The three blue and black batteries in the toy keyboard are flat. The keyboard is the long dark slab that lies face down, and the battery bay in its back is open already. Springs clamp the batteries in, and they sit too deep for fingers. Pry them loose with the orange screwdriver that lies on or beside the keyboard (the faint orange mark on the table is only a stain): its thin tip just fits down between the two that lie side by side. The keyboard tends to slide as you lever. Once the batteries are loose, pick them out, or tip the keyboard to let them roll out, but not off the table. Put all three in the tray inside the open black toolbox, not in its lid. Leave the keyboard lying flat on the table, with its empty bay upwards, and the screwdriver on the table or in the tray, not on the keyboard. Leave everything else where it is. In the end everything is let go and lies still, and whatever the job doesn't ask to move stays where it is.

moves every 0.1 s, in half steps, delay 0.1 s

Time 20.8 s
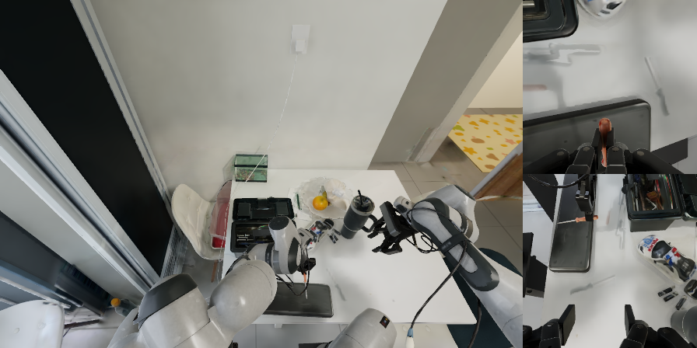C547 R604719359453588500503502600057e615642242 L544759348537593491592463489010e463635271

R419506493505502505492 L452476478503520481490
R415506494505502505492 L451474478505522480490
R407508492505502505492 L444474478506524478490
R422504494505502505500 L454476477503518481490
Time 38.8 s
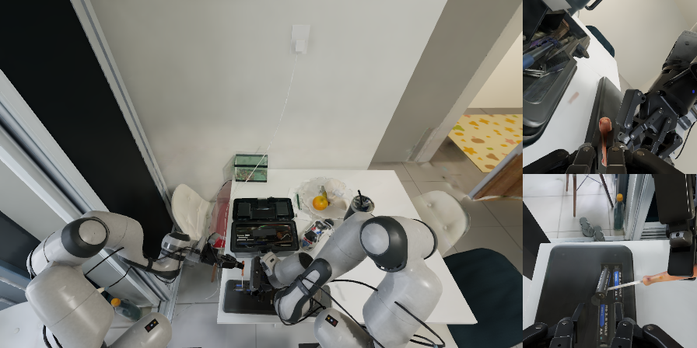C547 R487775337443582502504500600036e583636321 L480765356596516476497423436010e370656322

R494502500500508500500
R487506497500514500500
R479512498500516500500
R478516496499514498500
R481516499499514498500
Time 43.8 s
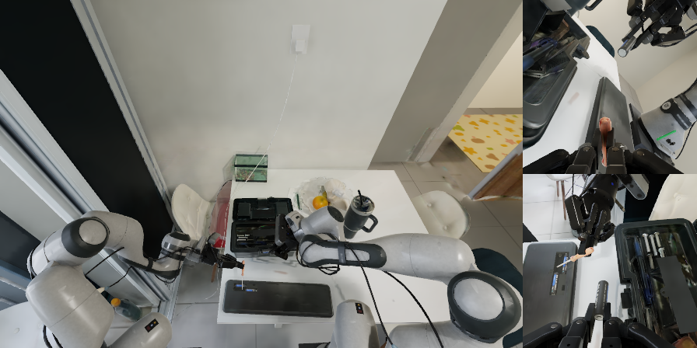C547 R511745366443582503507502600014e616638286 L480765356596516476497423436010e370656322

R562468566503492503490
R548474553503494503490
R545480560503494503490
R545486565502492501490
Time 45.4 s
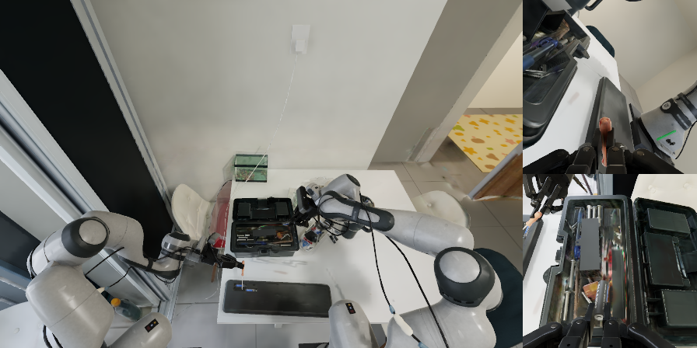C547 R534745400442581498499501600014e621648301 L480766356596516476497423436010e370656322

R502526522
R502522522
R502514522
R502514522
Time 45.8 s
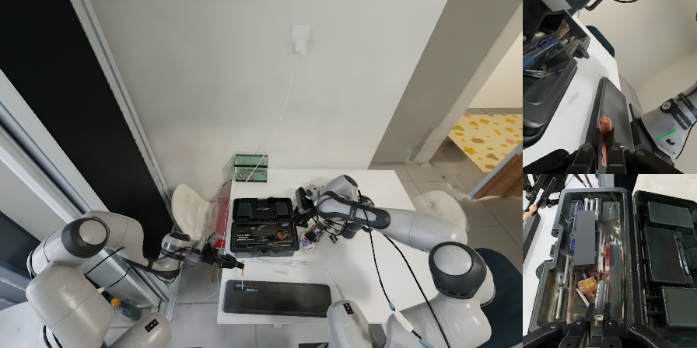C547 R534750402442581496497502600014e621650305 L480766356596516476497423436010e370656322

R501514520
R499516521
R499516521505500503490
R499510519505500503490
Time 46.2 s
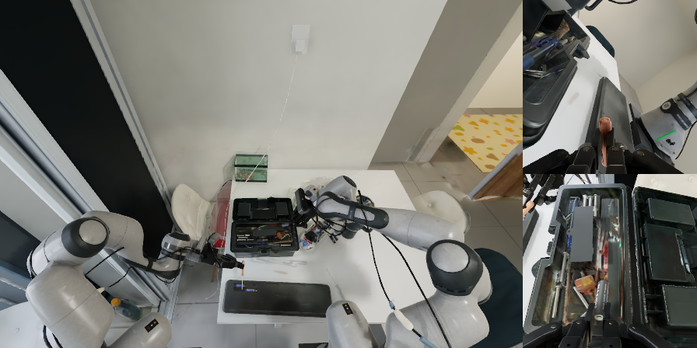C547 R534752402442581496497503600014e621652306 L480766356596516476497423436010e370656322

R501504518507500502490
R501500518507500502490
R503500518506500500490
R502500516506500500490
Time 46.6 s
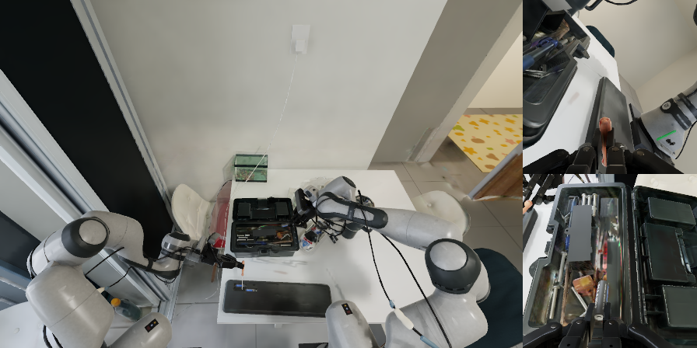C547 R533753403442581496497503600014e621652307 L480766356596516476497423436010e370656322

R502500516506500500490
R501500512
R500500508
R501500504
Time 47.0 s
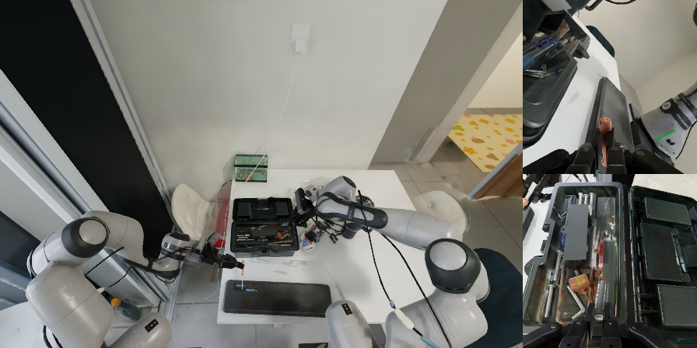C547 R534753404442581498497501600014e621653307 L480766356596516476497423436010e370656322

hold
hold
hold
hold
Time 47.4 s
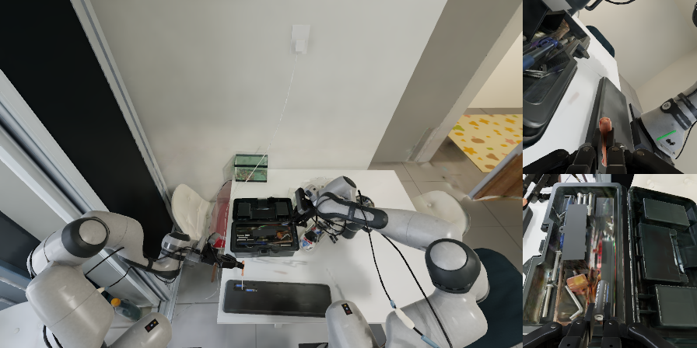C547 R534753405441581498497500600014e621653308 L480766356596516476497423436010e370656322

hold
R494512500
R487526499
R481544497
R474554497
R478548496
R484538496
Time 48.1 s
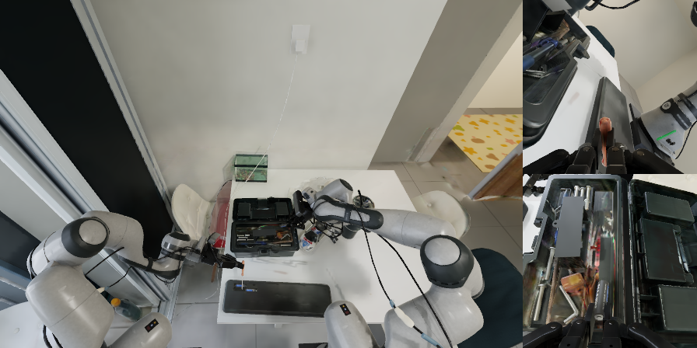C547 R532759405442581498497500600014e621655311 L480765356596516476497423436010e370656322

R493520496
R499508498
L499496496504500501490
L496490493510500499490
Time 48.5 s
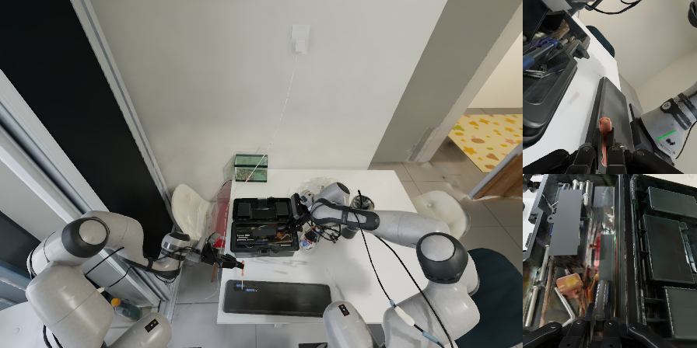C547 R530763405441581498497500600014e621657313 L480765356596516476497423436010e370656322

R501498498500500500514 L494478485523500500490
R501498498500500500509 L492466477535498499490
R501498498500500500509 L491458465545500498490
R501496504 L486460458551500498490
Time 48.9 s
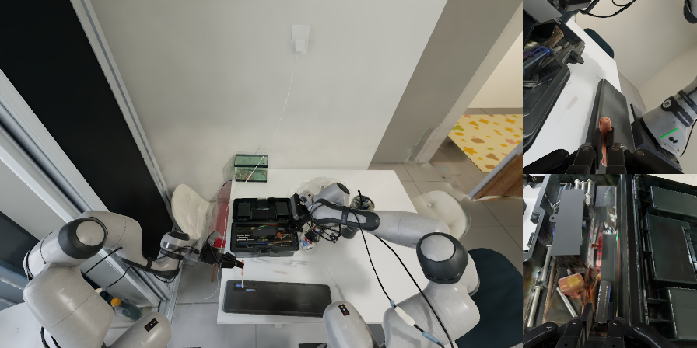C547 R530763404441581497496501600021e621657313 L480762356596517477496429429010e370653320

R504484505 L490470455556504499490
R506472507 L492480455556506499490
R509444504 L496488454556508499490
R513416503 L498492453556510499490
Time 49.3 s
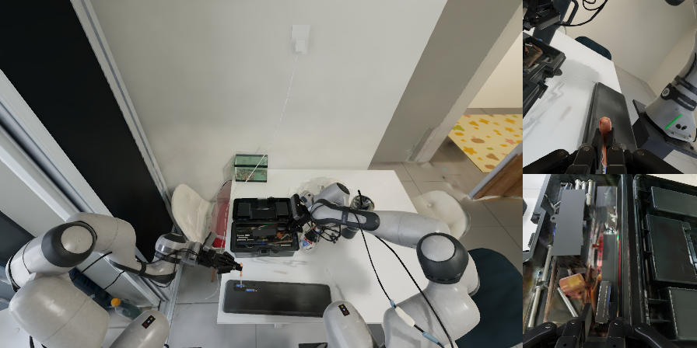C547 R530762404441581497496501600022e621656312 L479757350596519479491449415010e370646313

R515400486 L499494457553510498490
R515402456 L498494461553510498490
R512428445491500496500 L498496471543506499490
R500452417490500494504e500456434 L497496474541506499490
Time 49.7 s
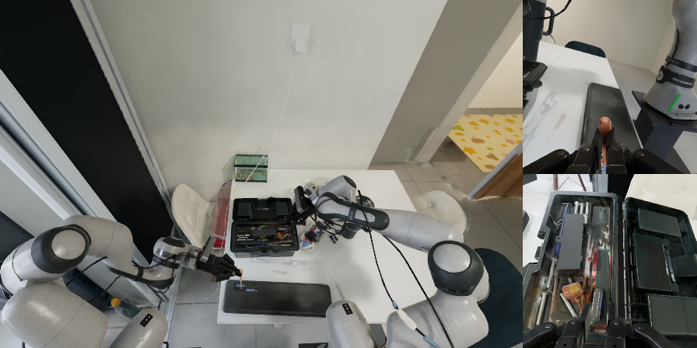C547 R532748406440580501496496600022e623654306 L479756344595522478485470406010e369643308

R487468400490502492500e497456428 L499496473543506499490
R482478395488502493500 L498494476539506500490
R476494390490502492500 L498494476539508500490
R472510390491504490500 L498496478539508500490
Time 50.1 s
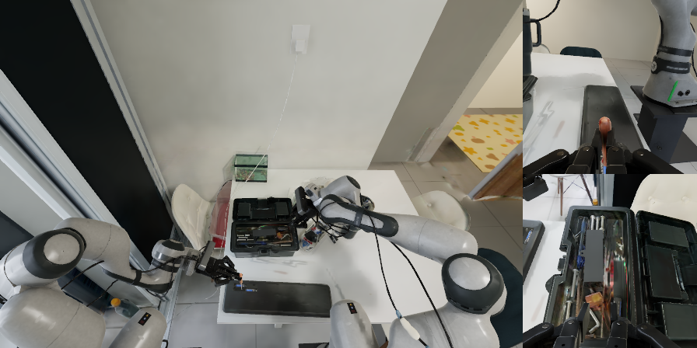C547 R530741397440580501496497600027e624650297 L479755340595524478480487403010e369641305

R466518391493504489500 L498498478539508500490e473500468
R460526393495506489507 L499500480537512500490e467508472
R460530393494506487507 L499500480537516500490
R461532395494508487506 L499500482537518500490
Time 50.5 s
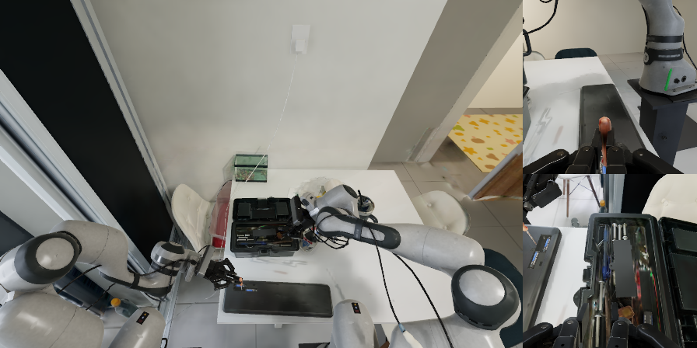C547 R524742383440580499497498600031e624647290 L479755336593527476475501403010e368640302

R459536397496508486500 L500500485535522501490e456524485
R460542401496508486500 L501502487536524503490e455528487
R462544405496506486500 L502502491534524501490
R459552410496506486500 L505498496531522500490
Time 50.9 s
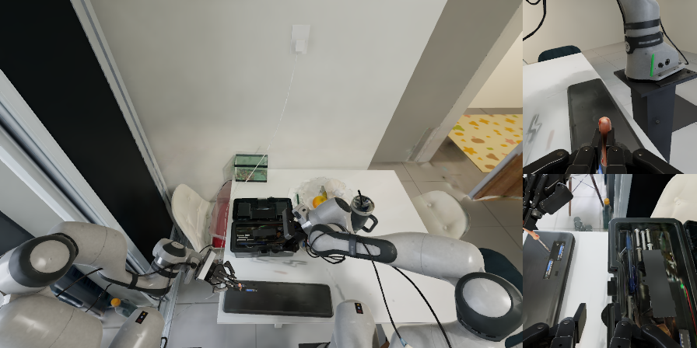C547 R516745370442582500499499600034e622643286 L479756332589533469463513408010e367640301

R456556417497506488500 L506500498532524502490e459532495
R457560418497506488500 L506500498534524501490e459532495
R454564421497506488500 L505500503532522502490
R452566424496506486500 L506502507530520502490
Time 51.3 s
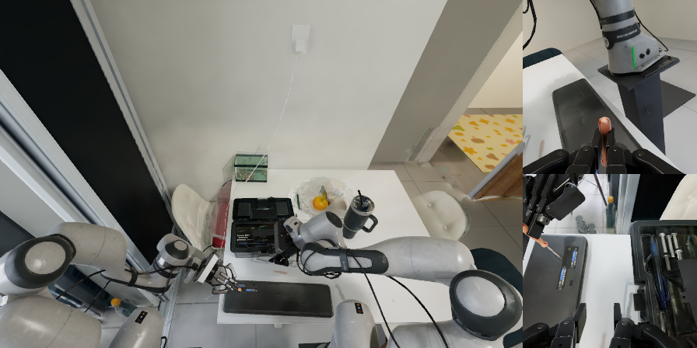C547 R509750359443582501500499600034e617639287 L479757329584538461451522416010e365641301

R451570426496506486500 L506502507530518502490e464530497
R454574430496506486500 L505502509528516503490e462532496
R456576431496506486500 L506502513523510502490
R464574435496506486500 L507500517519506501490
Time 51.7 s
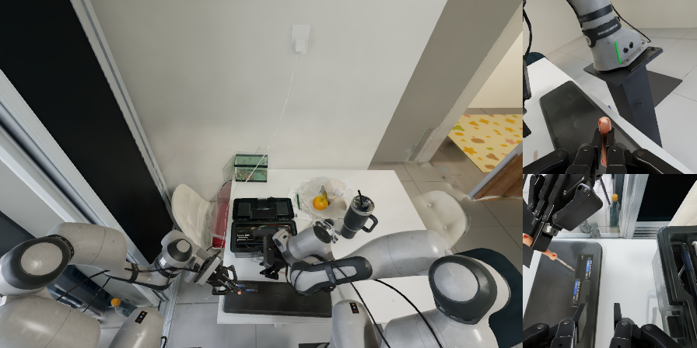C547 R499757349445584501500499600034e607634295 L479758327578543455441529424010e364642302

R473574445497506488500 L505500519516502500490
R482570455497508488500 L506500521515500500490e457538493
R489564466497508488500 L506498521514498498490e452540492
R498548476497508490500 L506498523512496499490
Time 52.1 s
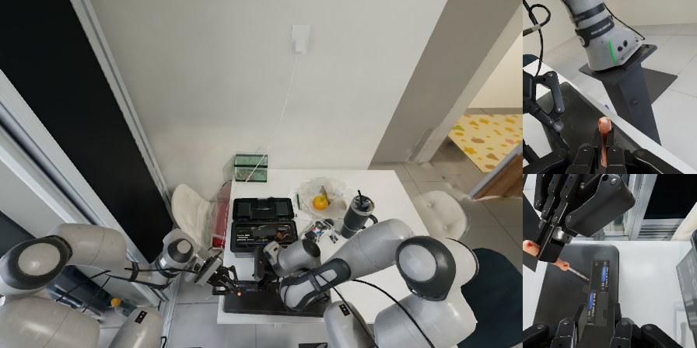C547 R492766341447585501501499600034e594631305 L479758326576545454438530428010e362644302

R503542482498506492500 L504498524512494497490
R507540488498506492500 L504498522510494497490
R509538487498506492500 L504496515508496498490e469528492
R507534488498504492500 L504492505e473524493
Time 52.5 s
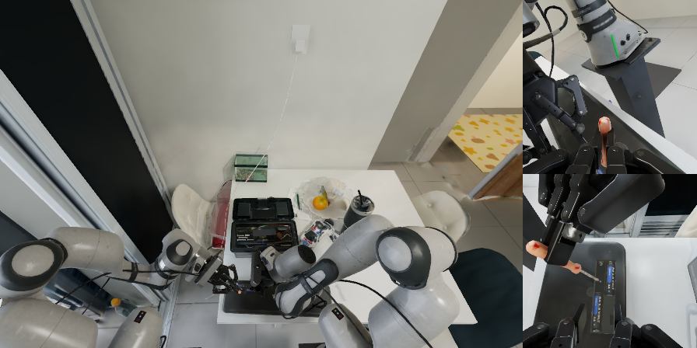C547 R490771339448585502502499600034e587631311 L479759328577547457440533428010e358648301

R508532490498502494500 L504490501
R509526494498502494500 L504490499
R509526495500502494500 L501496498
R509524494
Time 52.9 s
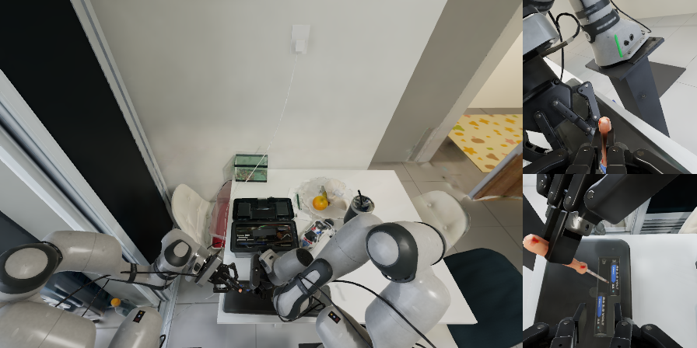C547 R489774338448585502503500600034e583632315 L480757329578546459441535427010e355651300

R509524494 L499504496
R509520494 L498504499e496506501
R509514495 L498504499e496506501
R512512497
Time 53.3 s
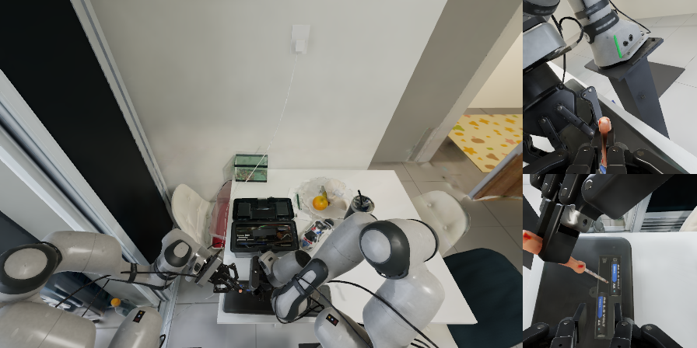C547 R489776337448586502503499600034e580632317 L480757329578547458440535428010e354651300

R512510497
R512510497
R509508495
R507506494
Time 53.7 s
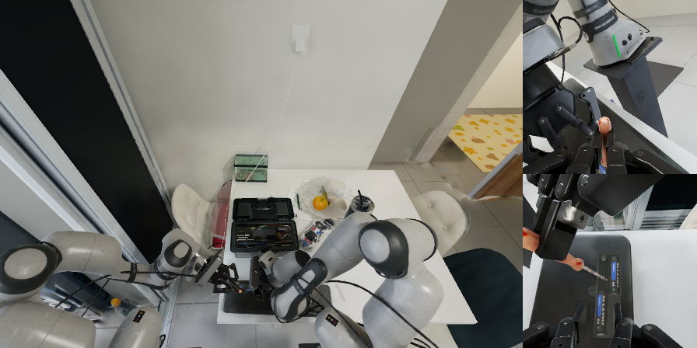C547 R489776337449586502504500600034e580633317 L480758329578547458440535428010e354651300

R507504496
R507504496
R505502496
R505502496
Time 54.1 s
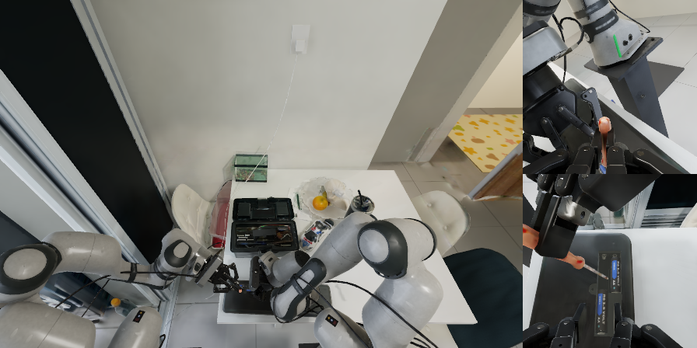C547 R490777337450586502504500600034e579632317 L480757329578547458440535428010e354652300

R503502497
hold
hold
hold
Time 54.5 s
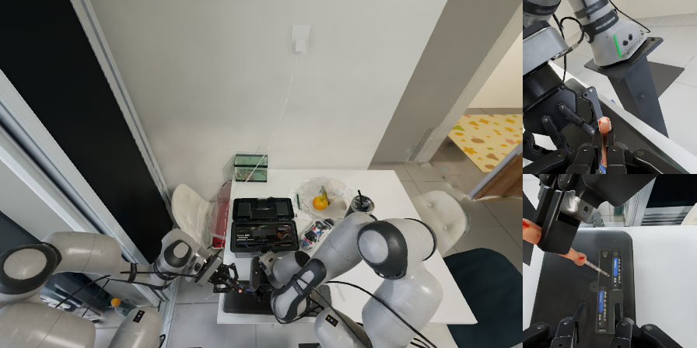C547 R490777337450587502504500600034e579632317 L479758329578547458440535428010e354652300

hold
R498504501 L502504499
R498510501 L506508498
R498512501 L508514500
R495512504 L512520499
R493508506 L512520499
R491506506 L513518501
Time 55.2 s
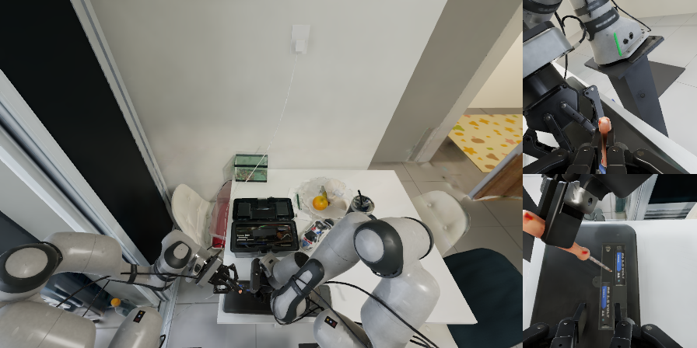C547 R491779336452588502503500600034e577633318 L480759329578547459441534427010e354653301

R489504507 L510512506
R491504506 L507510511e501514518
R493504504 L506508513e500514516
R493504504 L504506515
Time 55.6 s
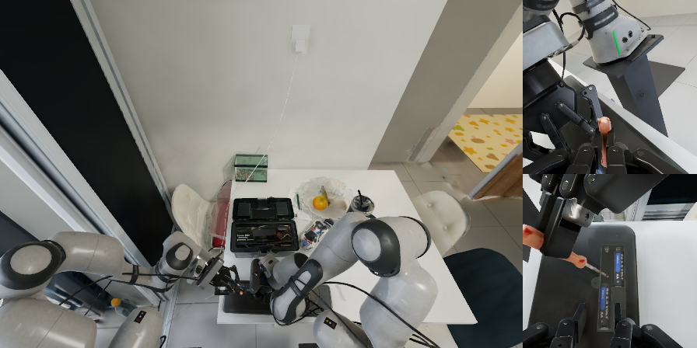C547 R491779336451587503503499600034e576633318 L480761328578547459441534427010e353654303

R493504504 L505506511504502499490
R493504504 L506508507508502500490
R493504504 L507512502511502501490
R493504504 L506514498513502501490
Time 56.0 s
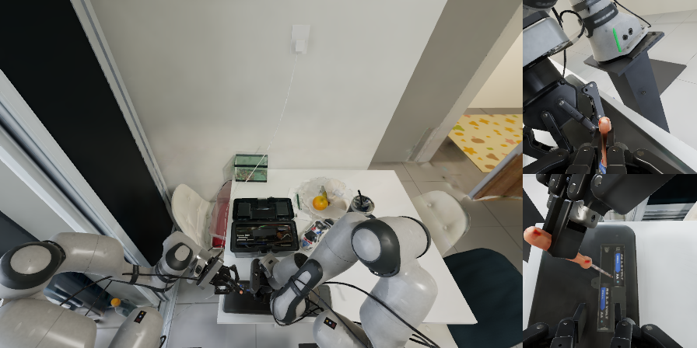C547 R491779336451587503503499600034e576633318 L480762329578547460441536428010e352656303

R493504504 L503516495519502501490e493508498
R493504504 L501516496523502500490e490508492
R493504504 L499514496525500499490
R493504504 L498512501525498499490
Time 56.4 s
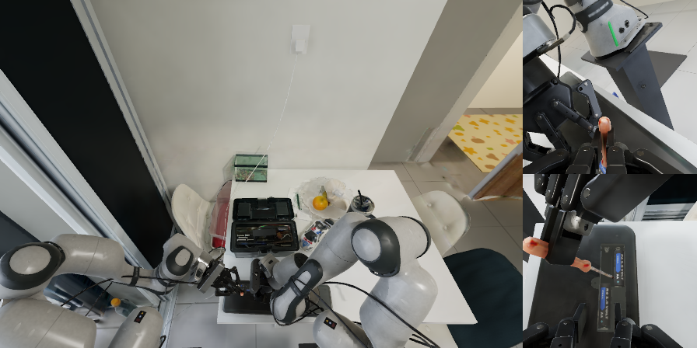C547 R491779336451587503504499600034e576633318 L481763328578551463440541431010e352657303

R493504504 L495510504518498499490
R493504504 L496508507515500500490e496502493
R493504504 L494506510511500501490
R493504504 L495506512508500500490
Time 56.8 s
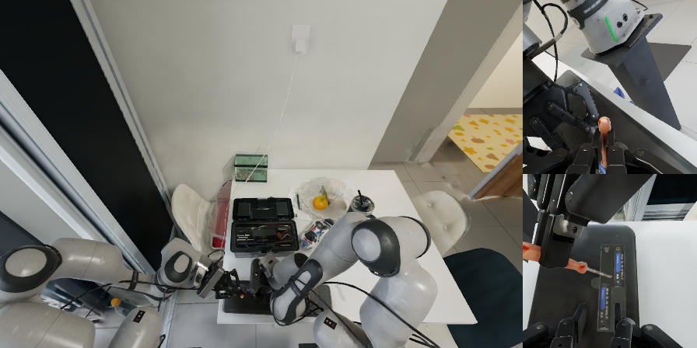C547 R491779336451587503504499600034e576633318 L481764327578553466441545433010e350657301

R493504504 L495504514
R493504504 L495504514
R493504504 L495504514
R493504504 L495504514
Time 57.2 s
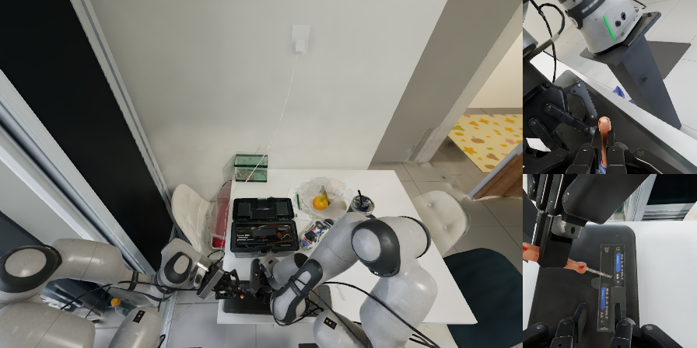C547 R491779336451587503504499600034e576633318 L481764326578553467441546434010e350658301

R493504504 L495504514
R493504504 L495504514
R493504504 L495502514
R493504504 L495502514
R493504504 L495502514
R493504504 L495506512509498502490
R493504504 L494510510515498500490
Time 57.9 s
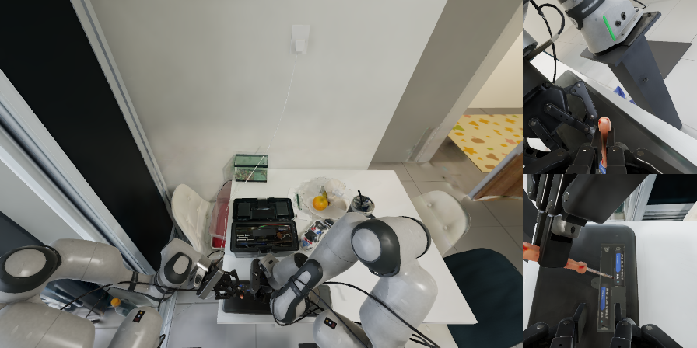C547 R491779336451587503504499600034e576633318 L481765326578553467441547434010e350658301

R493504504 L491516506523498500490
R493504504 L488522503531498500490
R493504504 L488526503537496500490
R493504504 L487528506540496502490e488514495
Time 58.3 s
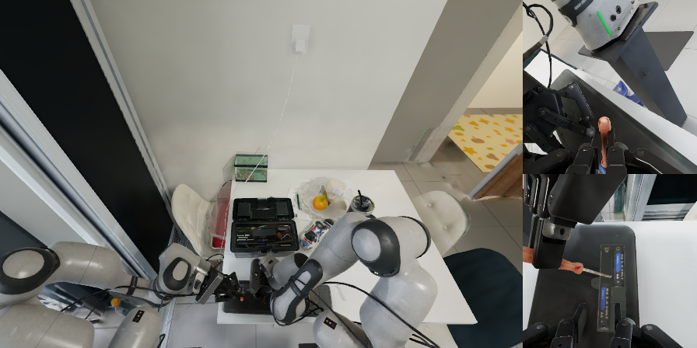C547 R491779336451587503504499600034e576633318 L481766325579555472441553439010e349658300

R493504504 L488530509540496502490e490518503
R493504504 L488528516538494502490
R495504504 L491524519530494502490
R495504504 L494524514526496503490
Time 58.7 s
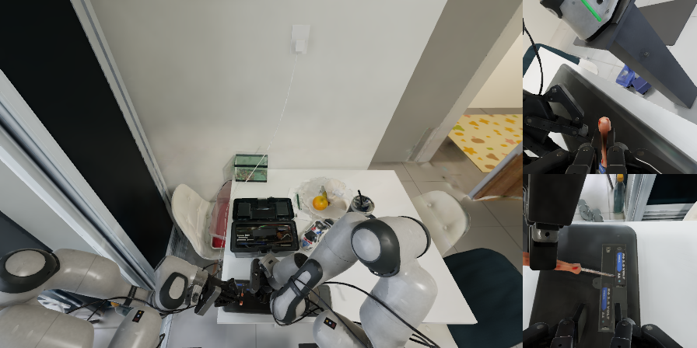C547 R491779336451587503504499600034e576633318 L480769324579559485442565450010e347661299

R495504504 L497522505522500504490
R494504502 L498522501522502504490
R494504502 L500522500519504503490
R494504502 L500520500518502503490
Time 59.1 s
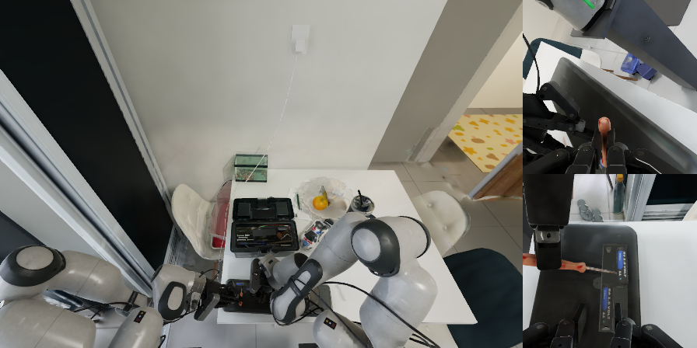C547 R491779337451587503504499600034e576633318 L479772324580560493443571458010e347663302

R494504502 L502516501514500505490
R494504502 L503512503511500503490
R494504502 L503510503507500504490
R494504502 L502506506504500505490
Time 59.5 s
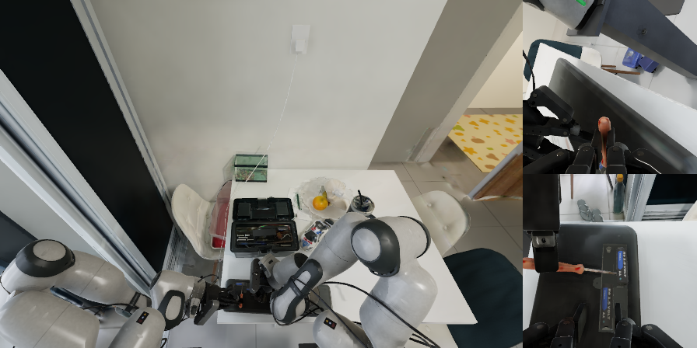C547 R491779337451587503504499600034e576633318 L480774323580559497444575464010e349665306

R494504502 L502504506502500506490
R494504502 L500504506500500506490
R494504502 L500504506500500506490
R494504502 L500504506500502506490
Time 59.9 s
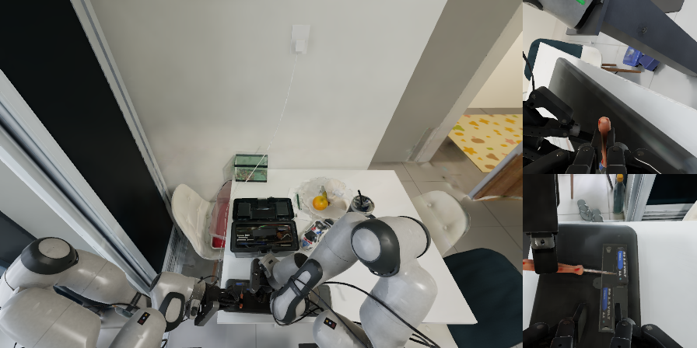C547 R491779337451587503504499600034e576633318 L480774323580560498444575465010e350665308

R494504502 L498504507
R494504502 L498504507
R494504502 L498504507
R494504502 L498504507
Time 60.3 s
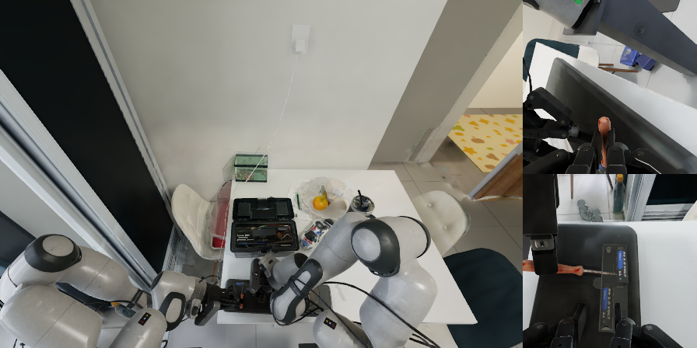C547 R491779337451587503504499600034e576633318 L480774323579561498442574466010e352663309

R494504502 L498502507
R494504502 L498504507
R494504502 L498504507
R494504502 L498500507
R494504502 L497498505498502501490
R494504502 L495494504496502499490
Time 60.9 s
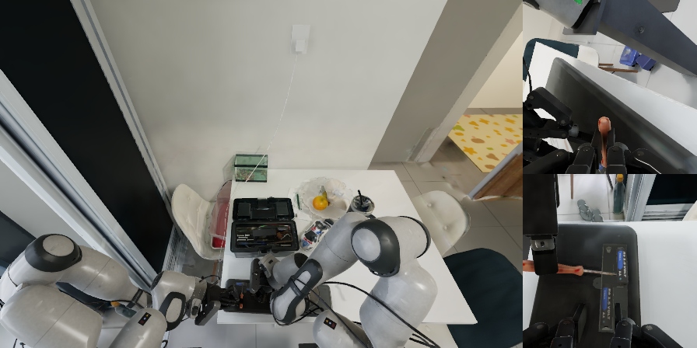C547 R491779337451587503504499600034e576633318 L480774323579561498442573465010e352662309

R494504502 L494490502494504500490
R494504502 L492486500493506498490
R494504502 L492482500493504498490
R494496502 L492478500491502496490
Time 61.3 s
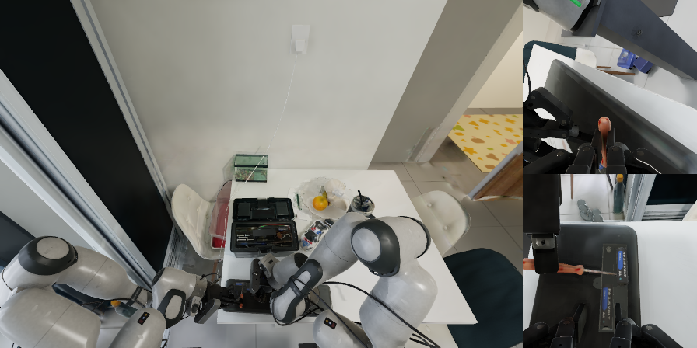C547 R491779337451587503504499600034e576633318 L480773323578562494440572465010e351661307

R494488502 L492476500491500496490
R492480508497496505500 L493478498493500496490
R487472514496492507500 L496480493492500494490e457528450
R483472521497488511500 L500484484492502494490e462532461
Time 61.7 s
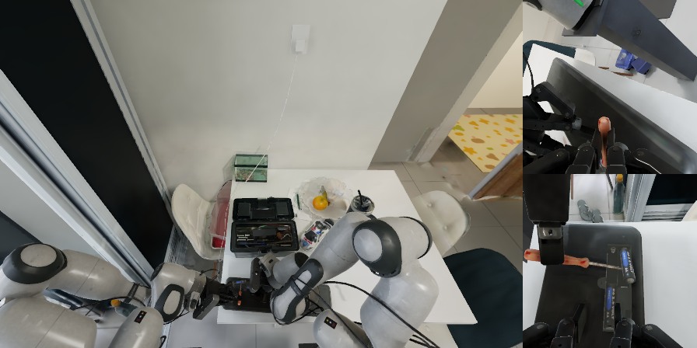C547 R491779337451587503503499600034e577633318 L478771325577563493439571464010e348660301

R479478522497486513500 L503488481492502494490
R479482520497486513500 L507492479492502494490
R475484515497486513500 L509492479494502493490
R477484513497488513500 L509494479494502493490e472534481
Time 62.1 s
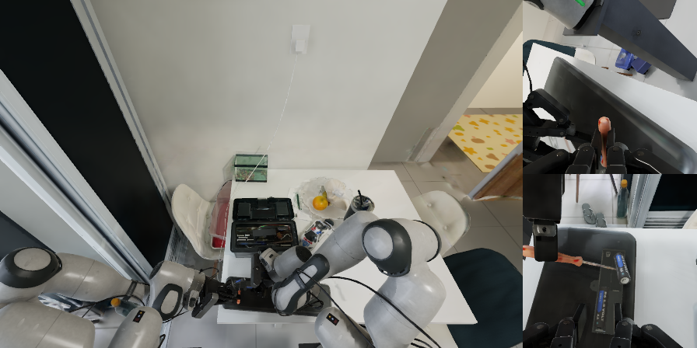C547 R490777340449586500498499600034e583634318 L477770325577563493439570463010e347661299

R478486512497488511500 L507494479494502493490e472536481
R481486514499488511500 L507496479494502493490
R483488515499490511500 L506496484494500493490
R486488510498492509500 L505496486496500495490
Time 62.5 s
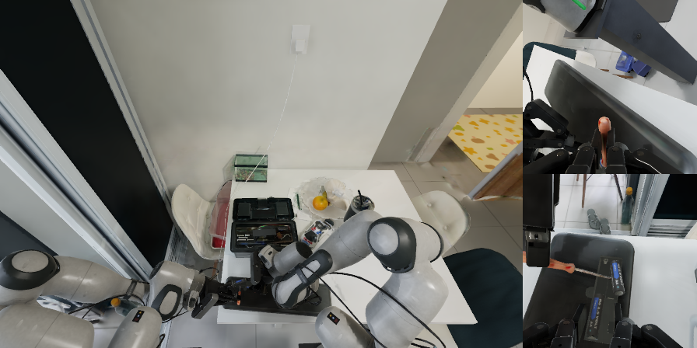C547 R488777342446584497494500600034e588637320 L478770324578562492440570462010e345664297

R491490506498494507500 L503496489
R495492504500496506500 L502498491
R495492504 L498500494
R496492501 L498502494
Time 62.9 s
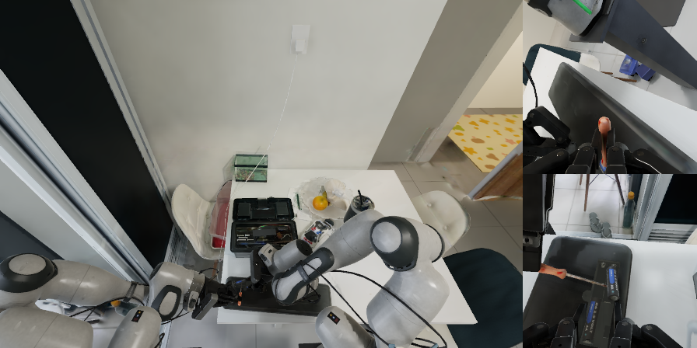C547 R487776343444583495492500600034e590639321 L478769323579560491442571461010e343667296

R496490501 L496502495
R497492503 L496502495
R498494501 L497502497
R496496501 L495502497
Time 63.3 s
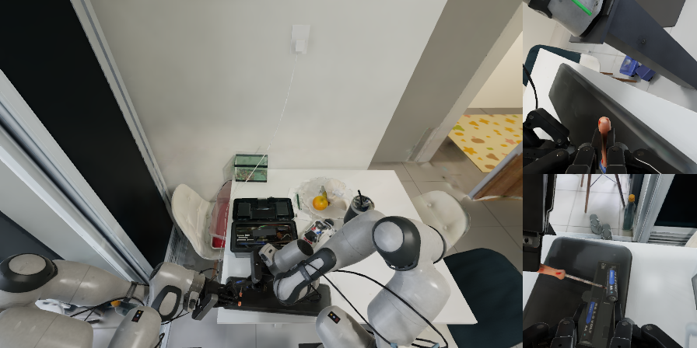C547 R487776343443582495491499600034e591640321 L479769323580560491442571461010e343666296

R496496499 L496504499
R498496499 L496504499
R498498499 L496502501
hold
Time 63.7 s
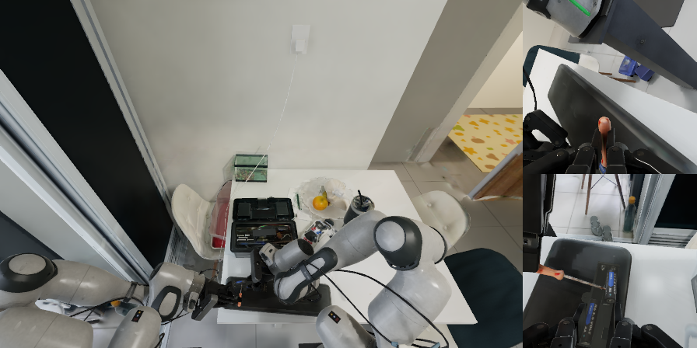C547 R487775343442582495490500600034e593641322 L478770323579560491441571461010e343666296

hold
hold
hold
L502498501
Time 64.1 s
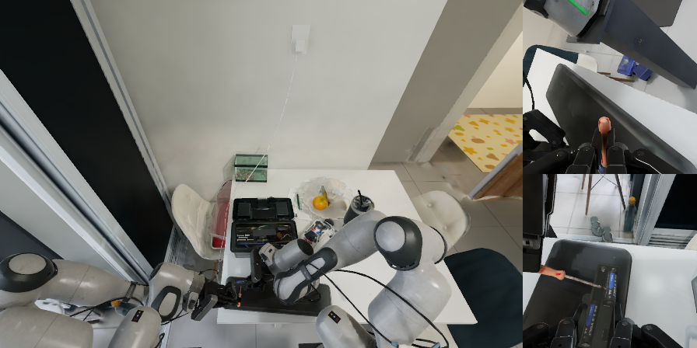C547 R487775343442581495490500600034e593641321 L478770322579561491441571462010e343665296

L502498501
L502498501
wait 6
R493502504499508498500
R484504509499516498500
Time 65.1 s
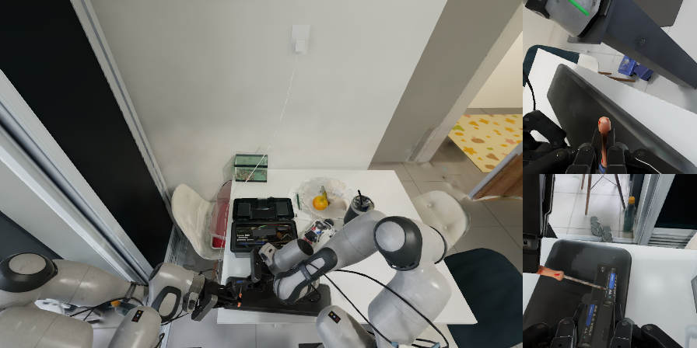C547 R487775343442582495491500600034e592640322 L478770322579561491441571462010e343665296

R476508511501520498500
R475512513502520499500
R479516514504518499500
R488514516504514499500
